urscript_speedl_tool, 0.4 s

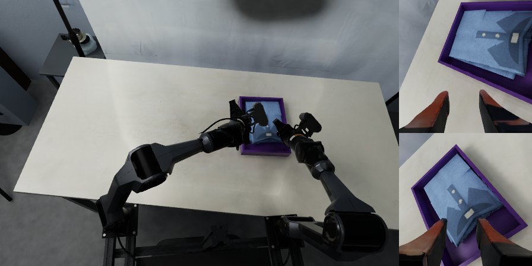R 337 797 417, 3 75 67, 71 45 -54, 36. L 183 784 464, 32 73 61, 37 50 -79, 35. Camera 952, 2 89 46, 100 -2 0

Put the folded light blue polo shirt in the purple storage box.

speedl(in_tool([-0.006, -0.020, -0.052, -0.10, -0.22, -0.69]), a=5) # right
rq_move(163) # right
speedl(in_tool([0.004, -0.005, -0.036, -0.30, -0.12, -0.45]), a=5) # left
rq_move(162) # left
